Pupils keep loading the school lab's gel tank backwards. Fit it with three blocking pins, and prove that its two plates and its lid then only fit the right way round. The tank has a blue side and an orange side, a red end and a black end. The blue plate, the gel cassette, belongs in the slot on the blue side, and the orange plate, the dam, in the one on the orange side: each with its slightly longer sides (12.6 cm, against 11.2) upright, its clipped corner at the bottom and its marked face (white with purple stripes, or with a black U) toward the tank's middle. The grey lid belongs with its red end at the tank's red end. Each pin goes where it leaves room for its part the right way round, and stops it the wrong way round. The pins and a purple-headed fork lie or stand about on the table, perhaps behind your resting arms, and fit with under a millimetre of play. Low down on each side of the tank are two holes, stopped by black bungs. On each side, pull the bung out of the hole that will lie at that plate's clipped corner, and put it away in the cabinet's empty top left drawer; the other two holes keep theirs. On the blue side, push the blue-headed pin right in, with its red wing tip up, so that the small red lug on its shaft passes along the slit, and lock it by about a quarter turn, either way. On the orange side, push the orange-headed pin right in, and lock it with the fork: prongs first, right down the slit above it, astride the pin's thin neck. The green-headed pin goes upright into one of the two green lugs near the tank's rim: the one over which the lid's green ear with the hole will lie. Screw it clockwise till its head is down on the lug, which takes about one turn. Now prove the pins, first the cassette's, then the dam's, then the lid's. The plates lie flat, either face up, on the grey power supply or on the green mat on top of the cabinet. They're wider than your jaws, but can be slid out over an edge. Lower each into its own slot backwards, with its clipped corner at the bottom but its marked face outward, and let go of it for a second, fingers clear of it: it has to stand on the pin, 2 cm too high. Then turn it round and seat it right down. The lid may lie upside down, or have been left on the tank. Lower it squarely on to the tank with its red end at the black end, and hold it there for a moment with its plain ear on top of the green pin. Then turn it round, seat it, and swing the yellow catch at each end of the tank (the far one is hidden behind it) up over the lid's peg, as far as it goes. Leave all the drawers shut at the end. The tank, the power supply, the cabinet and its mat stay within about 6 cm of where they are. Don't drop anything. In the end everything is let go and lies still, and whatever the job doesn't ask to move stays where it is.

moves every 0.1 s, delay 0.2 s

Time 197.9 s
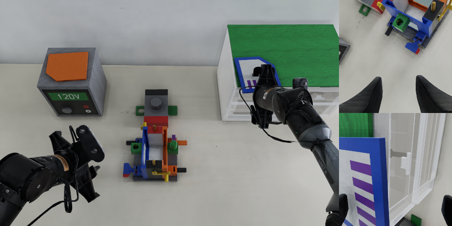C560 R562663359500578563499563422100 L453659307519587546558527423036

R506488520510501500500
R506489519509501500500
R506488516508501500500
R506488513507501500500
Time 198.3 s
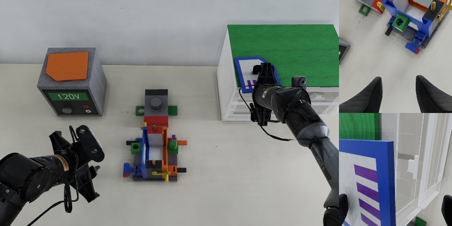C560 R562664362499575566499566425100 L453659307519587546558527423036

R506487511507501500500
R505487511506501500500
R505488511506501500500
R505487510506501500500
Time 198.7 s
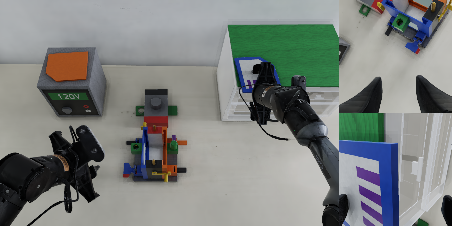C560 R563664363499575566499566425100 L453659307519587546558527423036

R504488509506500500500
R502489507505500500500
R500491505503500500500
R500494502
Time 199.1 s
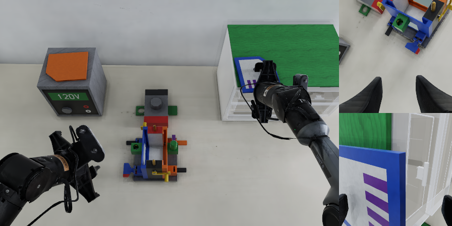C560 R564662365500572569499569428100 L453659307519587546558527423036

R500498500
hold
hold
R500504499
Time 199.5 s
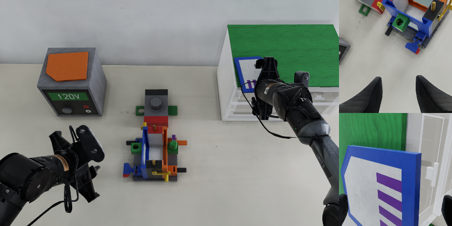C560 R564661366500571570499570429100 L453659307519587546558527423036

R500507499
R500507499
R500509499
R500511499
R500510499
R500510499
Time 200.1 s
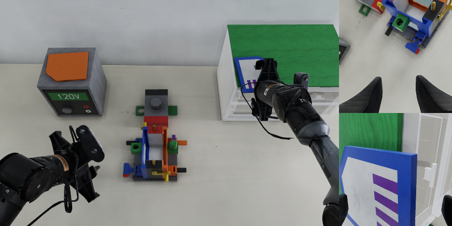C560 R564662366500571571499571429100 L453659307519587546558527423036

R499510500
R499511500
R499512500
R499513499
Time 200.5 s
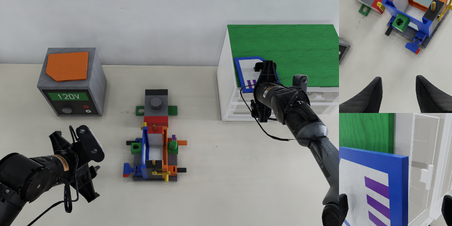C560 R564664366500571571499571429100 L453659307519587546558527423036

R499514499
R499513498
R500513497
R500512497497499500500
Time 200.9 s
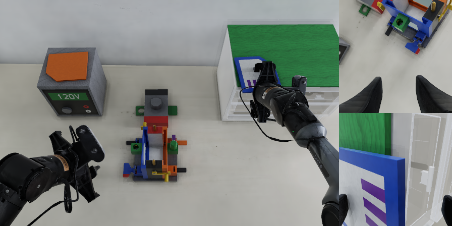C560 R564665366500569572499572431100 L453659307519587546558527423036

R500512496496499500500
R500513496496500500500
R500500500500500500500
hold
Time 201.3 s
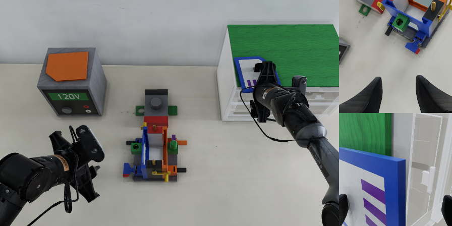C560 R564665367499569573499573431100 L453659307519587546558527423036

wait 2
R500505500
R500509500
R502510495
R503511490
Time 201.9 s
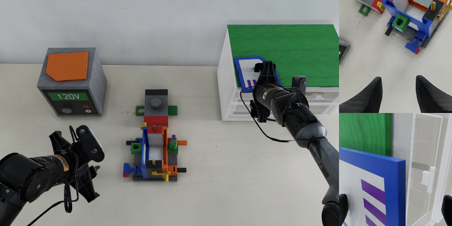C560 R564665367499568573499573432100 L453659307519587546558527423036

R504511489
R505510486496500499500
R506510485496501499500
R507510484495501499500
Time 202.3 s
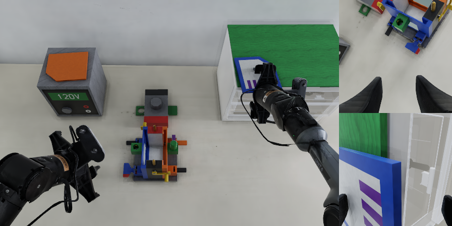C560 R564665366498566575499575434100 L453659307519587546558527423036

R507510484495501500500
R508510485495501500500
R506510487496501500500
R505510489496501500500
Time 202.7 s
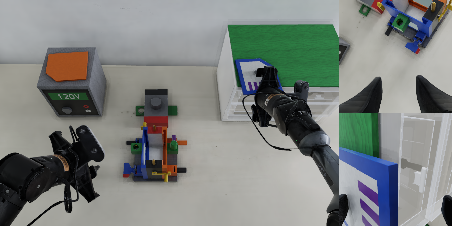C560 R565665363498566575500575434100 L453659307519587546558527423036

R504510491496501500500
R504510492495501499500
R504510493495501499500
R504510492495502499500
